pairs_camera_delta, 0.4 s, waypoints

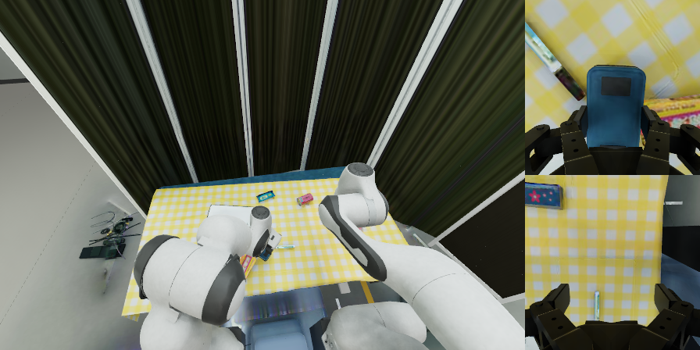R 293 199 843, 5 66 75, 9 74 -66, 85. L -7 361 1022, 0 68 73, -56 61 -56, 50. Camera 1071, -2 -66 -75

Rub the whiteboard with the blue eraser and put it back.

L: position x=+11 y=+8 z=-3 rotation rx=+1.4 ry=+2.7 rz=+1.8 grip=-38
